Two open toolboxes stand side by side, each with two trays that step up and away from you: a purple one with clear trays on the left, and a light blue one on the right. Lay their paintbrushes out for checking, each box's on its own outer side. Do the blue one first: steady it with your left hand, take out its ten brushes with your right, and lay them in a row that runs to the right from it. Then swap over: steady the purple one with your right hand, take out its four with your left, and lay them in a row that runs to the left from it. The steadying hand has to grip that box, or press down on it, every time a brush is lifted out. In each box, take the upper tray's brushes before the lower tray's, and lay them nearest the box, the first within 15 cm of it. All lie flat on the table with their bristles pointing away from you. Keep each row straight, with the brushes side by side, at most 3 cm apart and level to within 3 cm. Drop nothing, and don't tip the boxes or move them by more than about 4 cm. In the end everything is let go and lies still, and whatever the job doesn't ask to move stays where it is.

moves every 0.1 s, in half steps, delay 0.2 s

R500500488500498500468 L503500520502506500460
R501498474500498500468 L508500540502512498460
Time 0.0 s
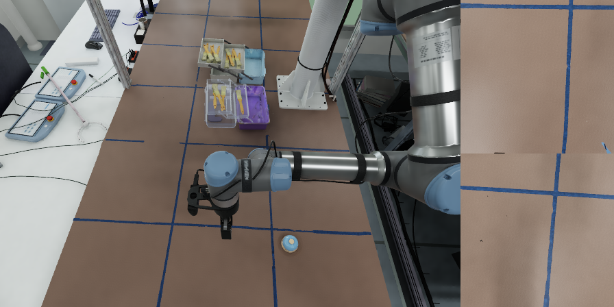C557 R503705726501600495496505600088 L501701315507600497503503600088

R501496436500494500468 L516502593506530496460
R500494402500492500490 L524502637510544494490
R501492368502490502483 L529504679514556493460
R502492344502488502500 L534504705516566493471
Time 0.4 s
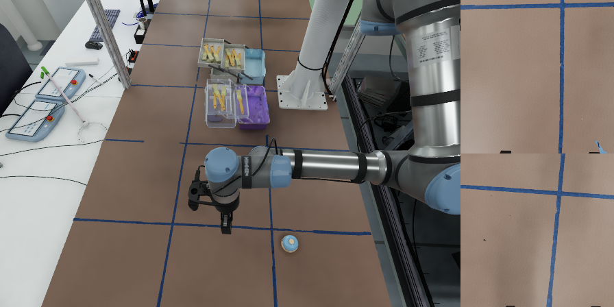C557 R503705722501600495495505600057 L502701321508600498511501599062

R503490328502486502500 L537504719518570493485
R505490320502484502500 L539504727518572493485
R505490316502484502500 L541504731520574493492
R504488314502484502500 L541504731520574493500
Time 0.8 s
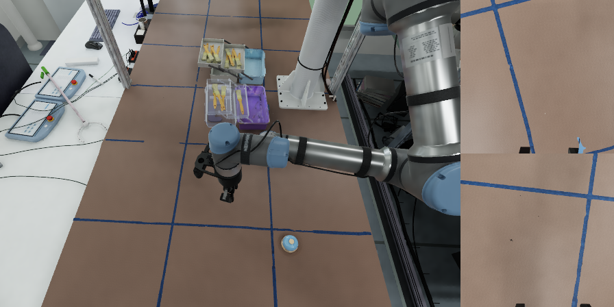C557 R503704703501600496490504599056 L506701346510599502537495593035

R504488312502484502500 L543504732522574495500
R502488310502484500500 L541504733522574497500
R504488312502484500500 L542504735522572497500
R504490312502484500500 L542504735522572497500
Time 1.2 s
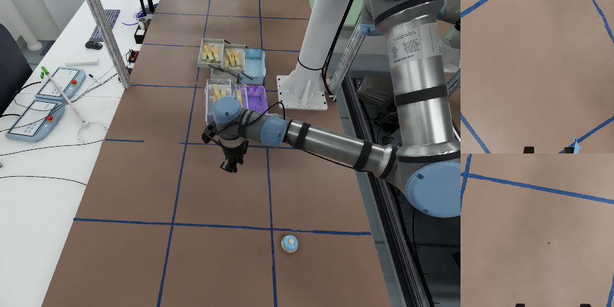C557 R503703683500600497484503599056 L510702370514599505560487579033

R504490312500484500500 L541504733524572499500
R504490312500484502500 L543504732524572499500
R504488312500484502500 L543502732526574501500
R504488312502484502500 L543502732526574501500
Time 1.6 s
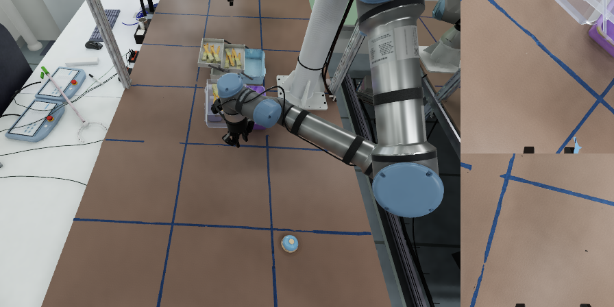C557 R503702661501600498477502597056 L515703398517598510580480556033

R504488312502484502500 L542502735526572503500
R504488312502484500500 L541502733526572503500
R504488312502484500500 L541502733526572503500
R504488312502486500500 L543502732528572505500
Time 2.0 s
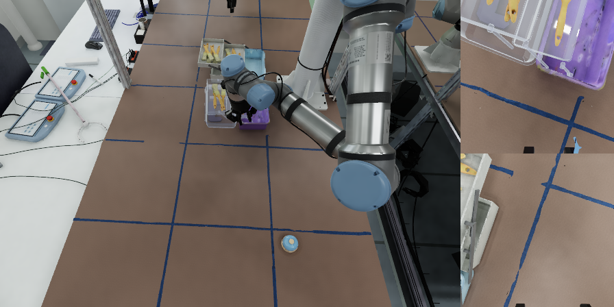C557 R504700635500600498470502595056 L520703429521597515594476523033

R504488312502486500500 L543504732528570505500
R504488312502486502500 L543504732528570505500
R505488318502486502500 L541504733528570507500
R505490326502486500500 L541504733530570507500
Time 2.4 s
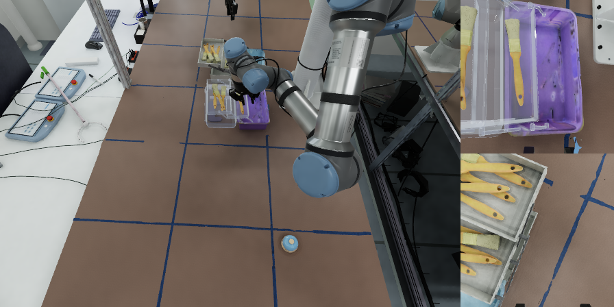C557 R504699616500600499465501593056 L524704454524595519597477495033

R504492358500488500500 L541504733530570509500
R503494388500490500500 L541504733530568509500
R503496426500494500500 L543508730532568509500
R502498456 L543510730532566509500
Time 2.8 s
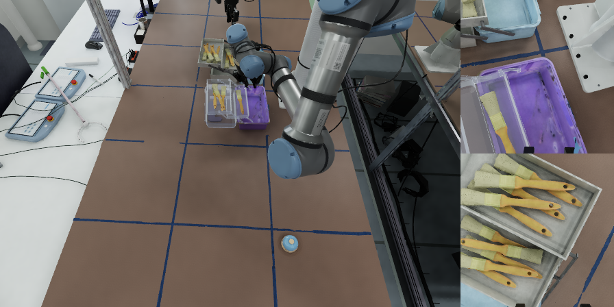C557 R504698593500600500459500591056 L529704485528593523590483461033

R501500476 L549534722530562509500
R500500488 L557558714528556509500
R500500494 L564596684522544509500
L568628657516534507500
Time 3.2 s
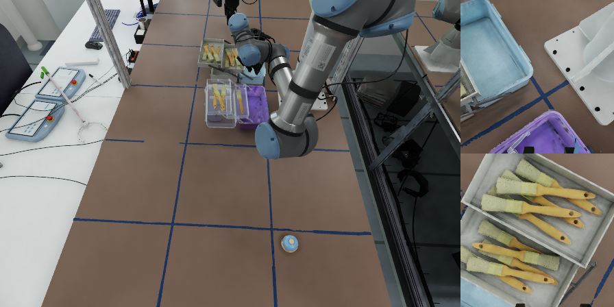C557 R505698588500600500457500590056 L534707512531591527577493437033

L561626616510522504500
L553616582506512502500
L538582548504506502500
L523552527
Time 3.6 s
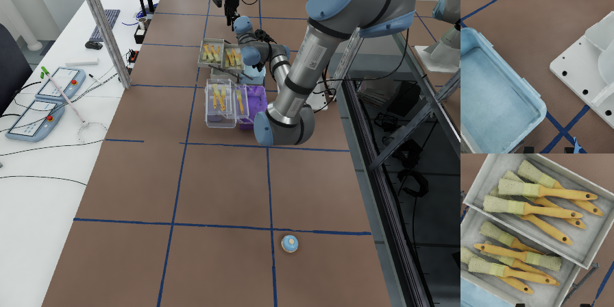C557 R505698587500600500457500590056 L542721530532590529568499427033

L515528513
L508514508
L504506504
L502502504
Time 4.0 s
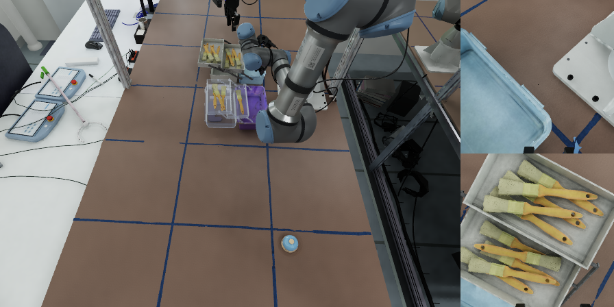C557 R505698587500600500457500590056 L544727533532590530567500426033

hold
hold
hold
hold
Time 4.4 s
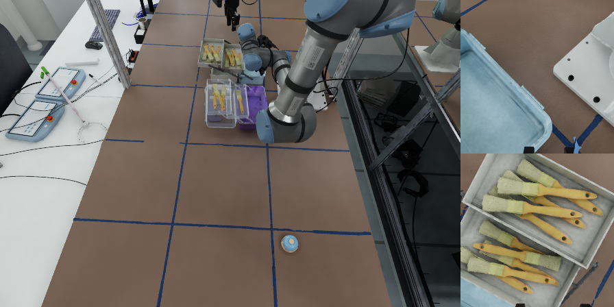C557 R505698588500600500457500590056 L544728533532590530567500426033

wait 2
R494502496500490500473 L510514506
R488506492500482500473 L521528515500502498500
R469516483500458500473 L531548525
R453526476500438500490 L539564530
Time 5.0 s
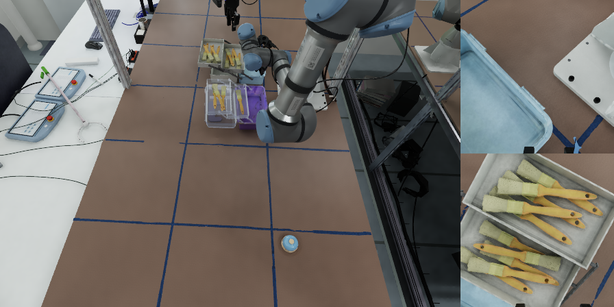C557 R505698588500600500456500590056 L545728534532590530567500426033

R437534469500420500488 L537570531
R426538463500408500500 L535574529
R420540459500400500500 L527560523
R418542457500396500500 L521548517
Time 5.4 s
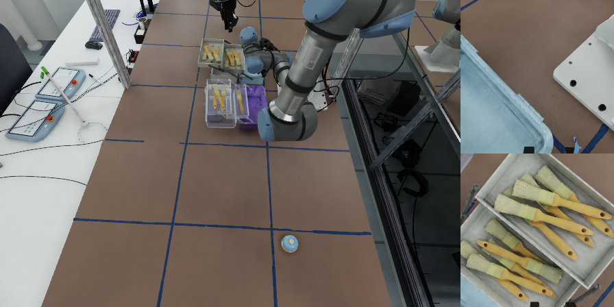C557 R500700585500600500437500578029 L549735537533590529567500425033

R418542457500394500500 L512532512
R418542457500394500500 L508522508
R416542457500392500500 L504514506
R416542457502392500500 L502508504
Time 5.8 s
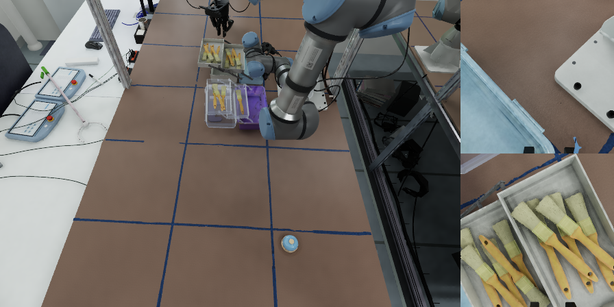C557 R489705579500600500408500539029 L552741539533590529567500425033

R418542457502394500500 L502506502500500502467
R420542459500396500500 L502504502500500502467
R433534465500414500500 L502502500500500500467
R445528472500430500500
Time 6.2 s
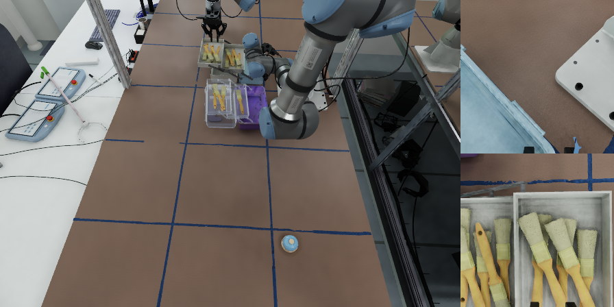C557 R480710575500600500400500501029 L552742540533590529567500425033

R463518481500454500500 L500500500500500500478
R478512489500472500500 L500500500500500500484
R488506494500486500500 L500500498500500500484
R494504496500494500500 L500500498500500500484
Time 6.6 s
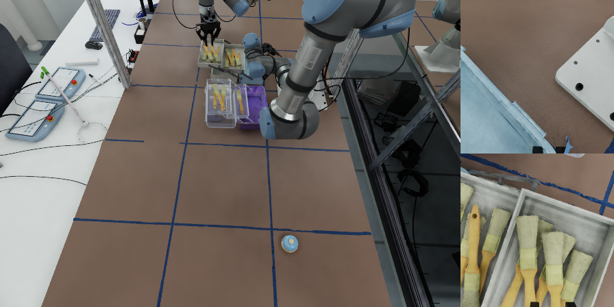C557 R473713571500600500405500469029 L552742540533590529567500425016

R496502498
hold
hold
hold
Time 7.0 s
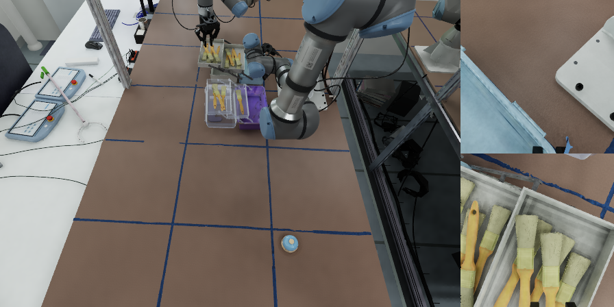C557 R472714571500600500406500466029 L552742540533590529566500425016

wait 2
R500518500
R498534500
R498554500
R500570500
R502564502
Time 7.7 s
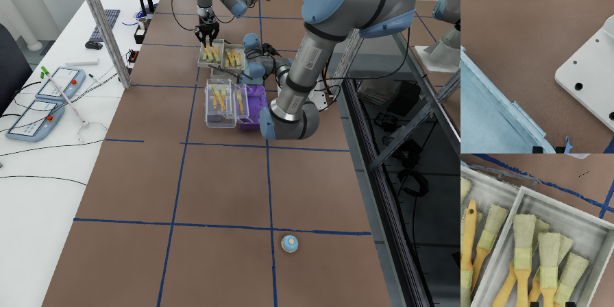C557 R472715570500600500406500466029 L552742539533590529566500425016

R502554502
R504540502
R504528502
R504518502
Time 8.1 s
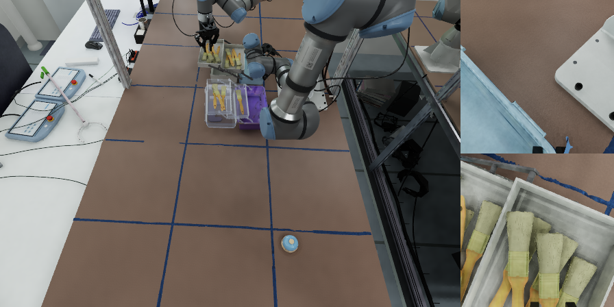C557 R471722570500600500406500466029 L552742539533590529567500425016

R504512502
R504508502502502500472
R502506502502502500472
R502506502502500500472
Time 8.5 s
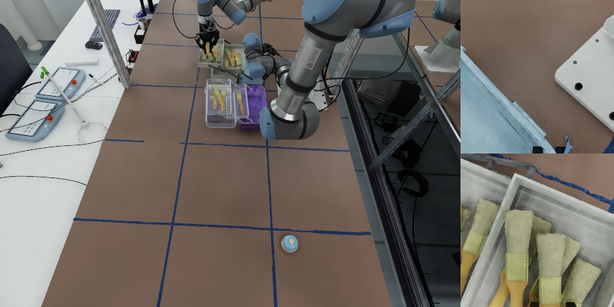C557 R472725570500600500406500466029 L552742539533590529567500425016

R502504502
R502488502500500500480
R502474500500500500480
R502450506500500500480
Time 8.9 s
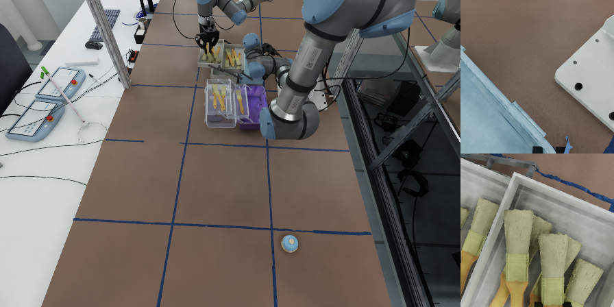C557 R472725570500600500406500467021 L552742539533590529567500425016

R500428508
R499424518
R499428526
R499446522
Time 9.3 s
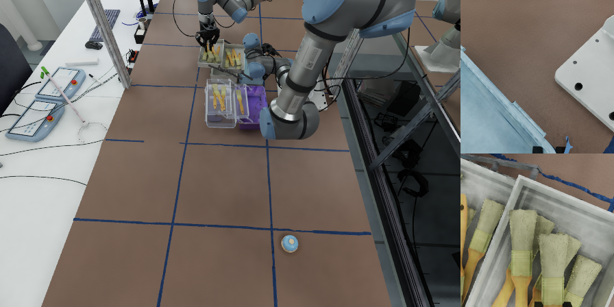C557 R472721571500600501406500467021 L552742539533590529567500425016

R499466518
R498478510
R498486506
R498490502
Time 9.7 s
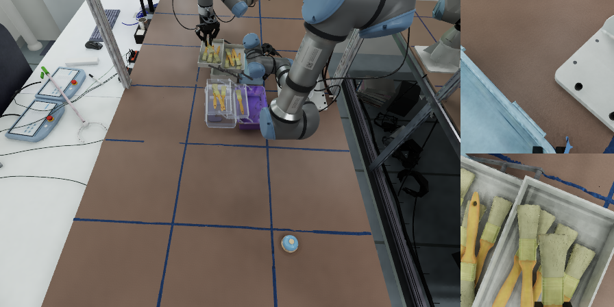C557 R472715574500600501406500467021 L552742539533590529566500425016

R498492502
R498494500
R498496500
hold
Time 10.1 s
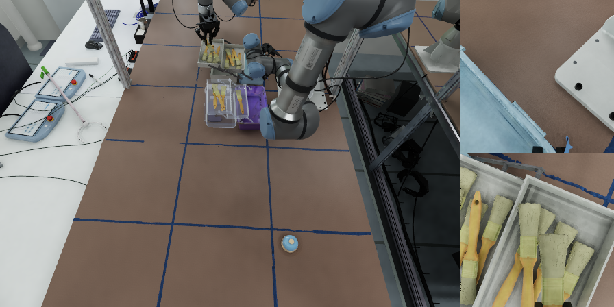C557 R472713574500600500406500467021 L552742539533590529566500425016

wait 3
R506502508500510500490
R515502515500518500490
R532500539500542500490
R548500558500564500490
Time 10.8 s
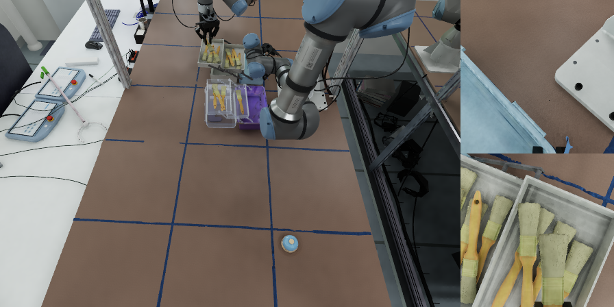C557 R472713575500600500405500468021 L552742539533590529566500425016

R563500575500584500490
R574500587500596500490
R580498593500604500490
R582498597500608498490
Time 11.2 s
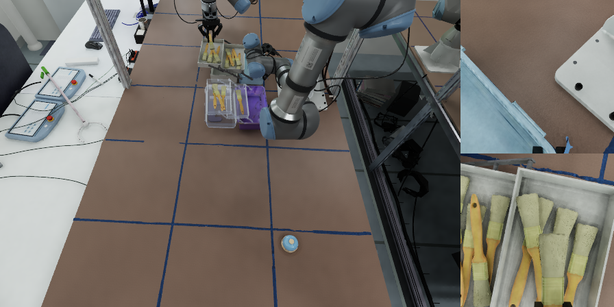C557 R478713582500600500400500495021 L552742539533590529566500425016

R584498599500610498490
R584498601500610498490
R584498601500610500490
R584498599500610500490
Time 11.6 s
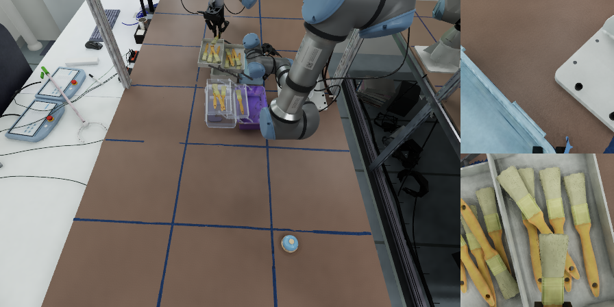C557 R487713594500600500408500540021 L552742539533590529566500425016

R584498599500610500490
R584498599500610500490
R584500599500610500490
R584504599500610500490
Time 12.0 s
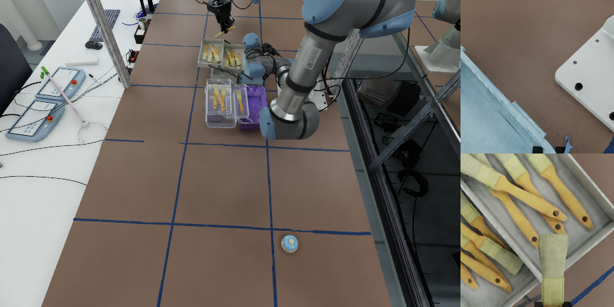C557 R496712605500600500431500573021 L552742539533590529566500425016

R582528595500606500490
R578552589500602500490
R563602573500582500490
R550642558500566500490
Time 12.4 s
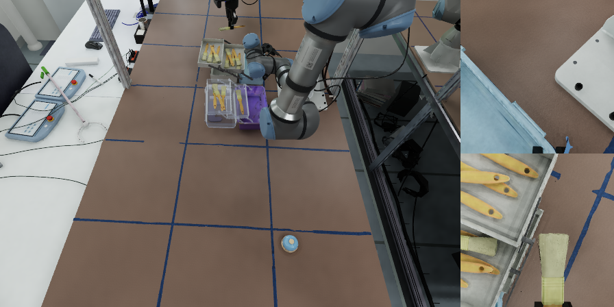C557 R507714618500600500476500597021 L552742539533590529566500425016

R534670541500544500490
R521686527500526500490
R513670515500514500490
R508652510500506500490
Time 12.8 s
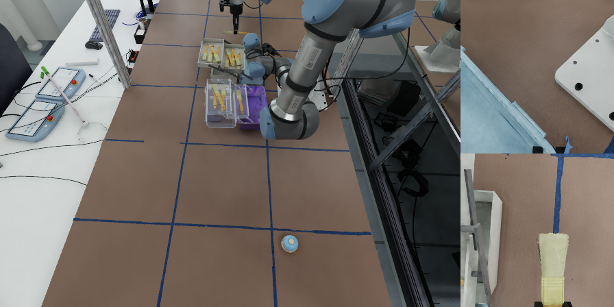C557 R512731624500600500501500600021 L552742539533590529566500425016

R506614506
R504580502
R502552500
R502532500
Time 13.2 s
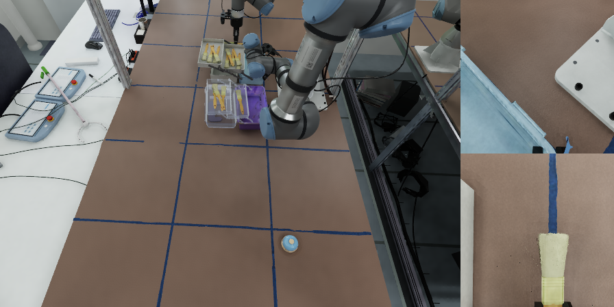C557 R513748626500600500504500600021 L552742539533590529566500425016

R502520500500502500518
R500512500500502500518
R500508500500500500518
R500506498500500500518
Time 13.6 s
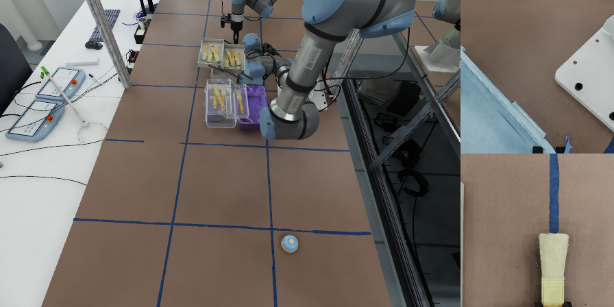C557 R513751626500600500504500600021 L552742539533590529566500425016

R500504498500500500511
hold
hold
hold
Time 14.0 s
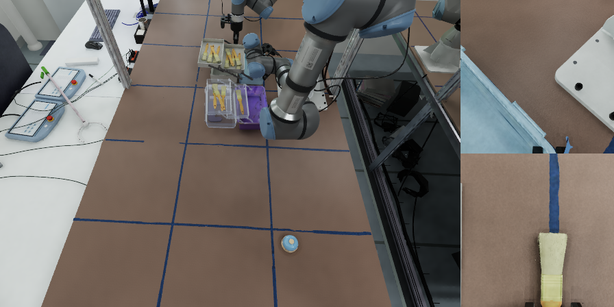C557 R513751626500600500504500600039 L552742539533590529566500425016

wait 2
R500478500
R500458500
R500410502500484500500
R500368502500468500500
R498338498500440500500
R498322494500418500500
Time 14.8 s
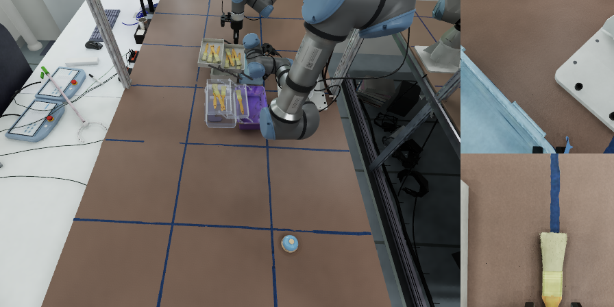C557 R513745625500600500501500600039 L552742539533590529566500425016

R489332476500402500500
R480346459500392500500
R467374429500388500500
R454398406500386500500
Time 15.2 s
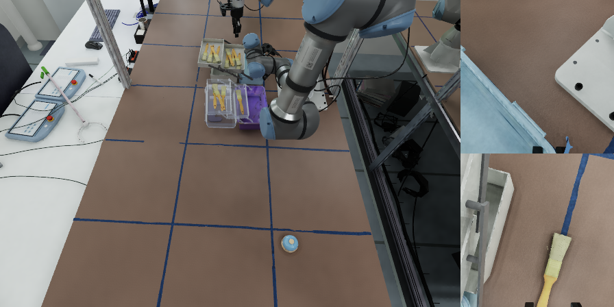C557 R512725624500600500467500595039 L552742539533590529566500425016

R439432378500384500500
R428456357500384500500
R419476339500384500500
R413490329500384500500
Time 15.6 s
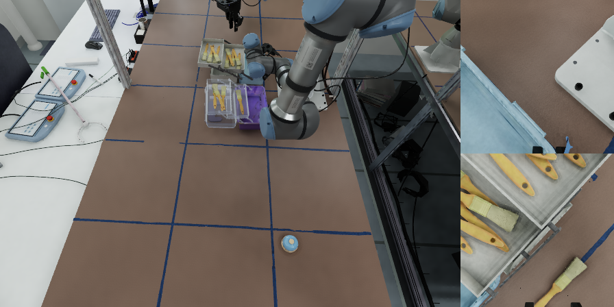C557 R507715613500600500432500573039 L552742539533590529566500425016

R413498321500382500500
R411502317500382500500
R411502317500384500500
R413502319500386500500
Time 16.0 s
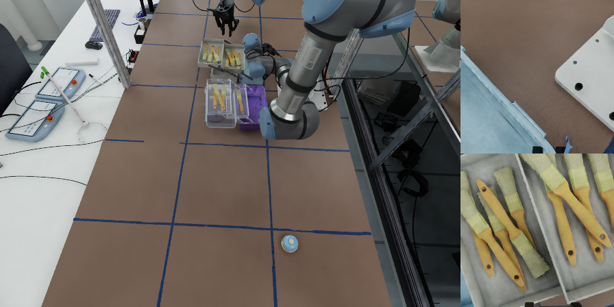C557 R497713593500600500405500532039 L552742539533590529566500425016

R426502349500404500500
R441502376500422500500
R461500418500448500500
R476500451500468500500
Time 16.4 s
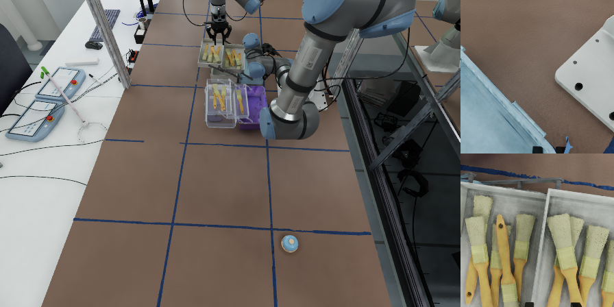C557 R486714570500600500402500482039 L552742539533590529566500425016

R487500473500482500500
R493500486500492500500
R498500494
hold
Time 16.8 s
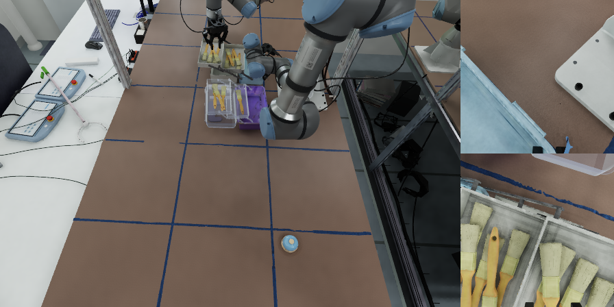C557 R483714565500600500405500470039 L552742539533590529566500425016

hold
hold
hold
hold
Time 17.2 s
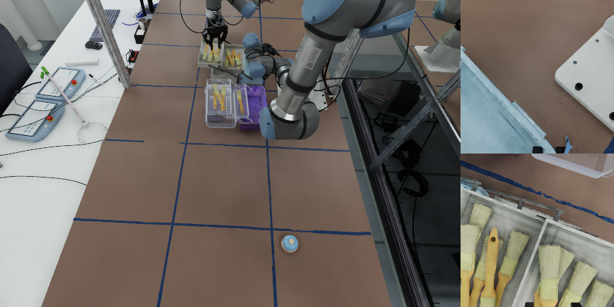C557 R483714564500600500405500468039 L552742539533590529566500425016

R500516500500498500500
R500534500500496500500
R500554500
R500568502
R500562502
R500552502
R500536504
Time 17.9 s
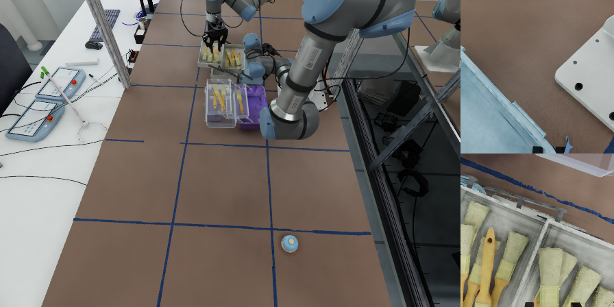C557 R483720564500600499406500467039 L552742539533590529566500425016

R500526504
R500516504
R500510504
R500508502502500500462
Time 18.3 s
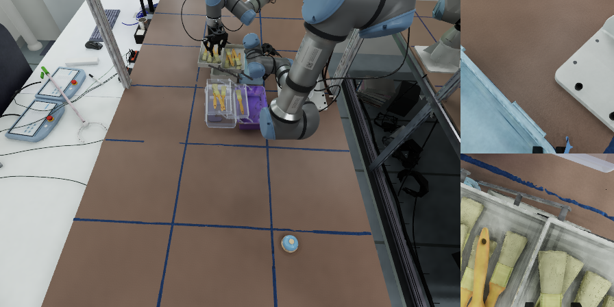C557 R483724564500600499406500467039 L552742539533590529566500425016

R500506502502500500462
R500504502502500500462
hold
R500486500500500500477
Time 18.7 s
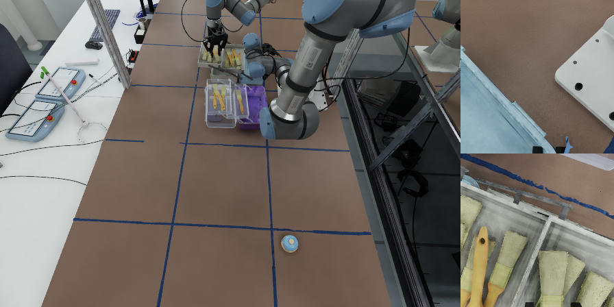C557 R483725564500600500406500467031 L552742539533590529566500425016

R500472500500500500480
R500448504500500500480
R500424508498500500480
R499424518
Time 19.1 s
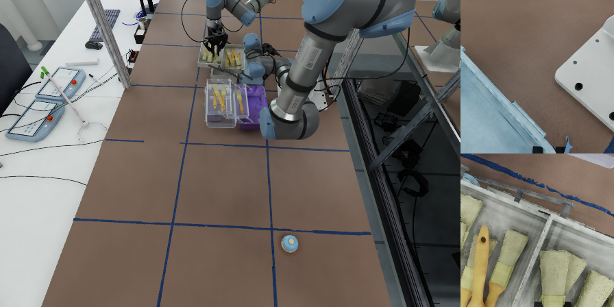C557 R483724564500600501406501467021 L552742539533590529566500425016

R499428526
R499448522
R501466518
R500480512
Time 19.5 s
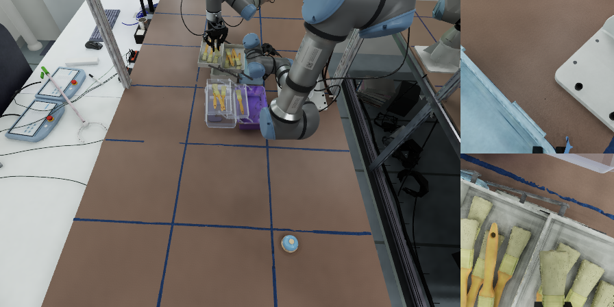C557 R483716566500600500406501467021 L552742539533590529566500425016

R500488506
R500492504
R498494502
R498496502
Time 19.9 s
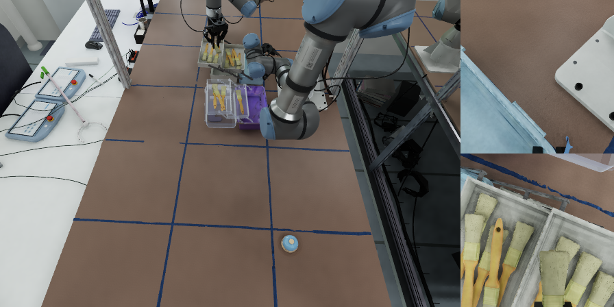C557 R483714568500600500406501467021 L552742539533590529566500425016

hold
hold
hold
hold
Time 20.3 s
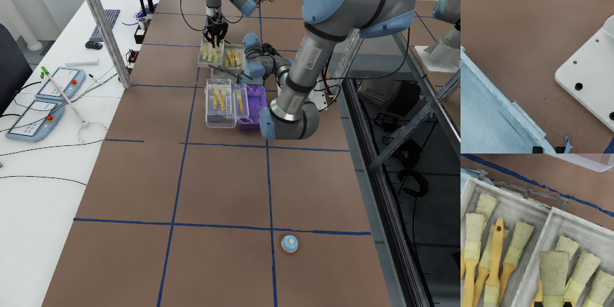C557 R483713568500600500406500467021 L552742539533590529566500425016

hold
R504500510500510500490
R509500522500520500490
R520500551500544500490
R531498577500566500490
R540498598500586500490
R547498614502600500490
R549496624502608500490
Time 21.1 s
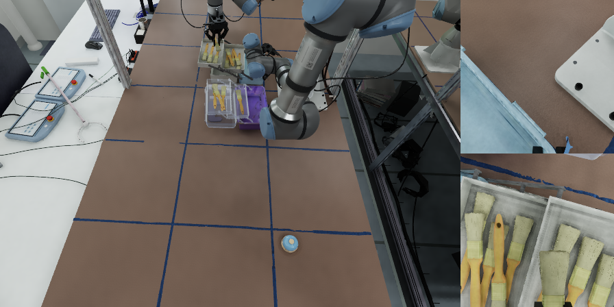C557 R485713575500600500401500486021 L552742539533590529566500425016

R551496628502612500490
R551496630500612500490
R553496632500614500490
R553496632500614500490
